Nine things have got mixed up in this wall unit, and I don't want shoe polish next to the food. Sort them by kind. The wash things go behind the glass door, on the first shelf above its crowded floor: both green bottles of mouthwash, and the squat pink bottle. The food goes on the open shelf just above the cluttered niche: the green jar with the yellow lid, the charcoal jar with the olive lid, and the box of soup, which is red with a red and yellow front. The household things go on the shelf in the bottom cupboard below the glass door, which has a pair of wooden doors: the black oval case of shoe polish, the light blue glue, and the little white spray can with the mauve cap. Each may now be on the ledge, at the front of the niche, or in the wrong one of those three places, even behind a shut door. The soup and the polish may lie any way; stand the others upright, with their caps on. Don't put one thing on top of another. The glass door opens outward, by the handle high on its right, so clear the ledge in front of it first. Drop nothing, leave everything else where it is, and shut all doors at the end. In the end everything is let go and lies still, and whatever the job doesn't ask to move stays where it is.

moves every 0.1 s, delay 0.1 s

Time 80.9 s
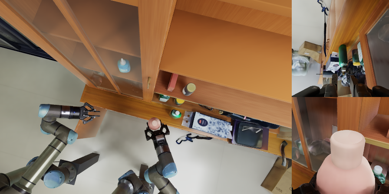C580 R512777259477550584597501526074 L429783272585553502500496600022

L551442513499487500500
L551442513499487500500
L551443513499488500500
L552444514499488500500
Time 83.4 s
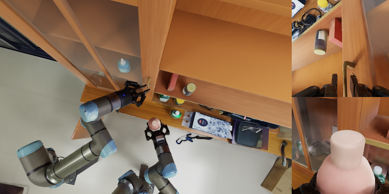C580 R512777259477550584597500526074 L502711297573553544448500586022

L510502506500500500495
L505502503500500500495
L503501502
hold
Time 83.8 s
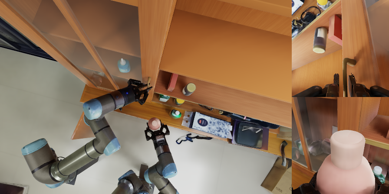C580 R512777259477550584597500526074 L505711299573553544448500586017

hold
L501502499499500501495
L500502498499500501495
L500501497500501500495
L500501496
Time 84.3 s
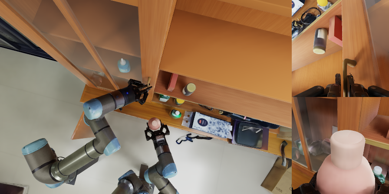C580 R512777259477550584597500526074 L505712299572553544448500586012

L499500495
L499500495
L499500495
L499500495499501500500
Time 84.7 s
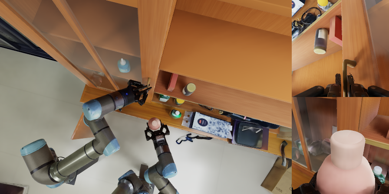C580 R512777259477550584597500526074 L504712298573553543449500586012

L499500494
L499500494499502500500
L499500494
L499500493
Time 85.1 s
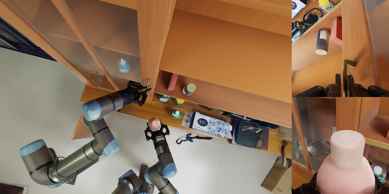C580 R512777259477550584597500526074 L504712296574553542450500587012

L498500493500502500500
L498500492
L498500491
L497500491500502500500
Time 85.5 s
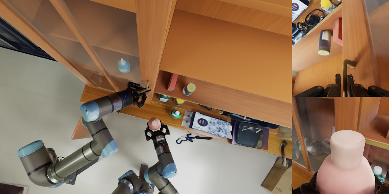C580 R512777259477550584597500526074 L503712295574553541451500587012

L496500488500503500500
L495500485500504500500
L491500476500505500500
L488500470500507500500
